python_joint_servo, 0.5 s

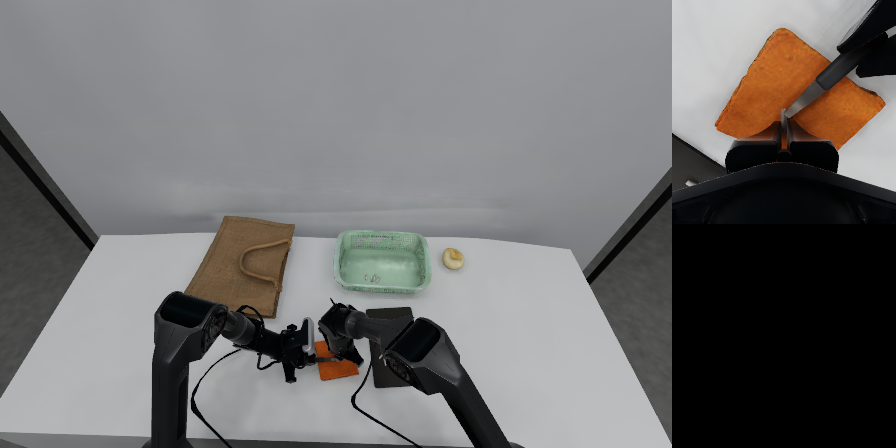R joints 42 139 -89 -5 45 92, 307 3 21, 3 -4 -100, 67 75 -1, 4. L joints -16 126 -46 86 -33 -21, 287 88 34, 8 -61 -79, 99 10 3, 12. Camera -89 -12 989, 67 4 -74, 4 -100 -2
right.servo_j([0.733, 2.418, -1.561, -0.085, 0.789, 1.603])
right.gripper.move(0.004)
left.servo_j([-0.286, 2.206, -0.795, 1.494, -0.575, -0.360])
left.gripper.move(0.012)

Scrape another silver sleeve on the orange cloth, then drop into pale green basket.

right.servo_j([0.732, 2.417, -1.559, -0.083, 0.776, 1.601])
right.gripper.move(0.000)
left.servo_j([-0.293, 2.218, -0.797, 1.478, -0.578, -0.342])
left.gripper.move(0.000)
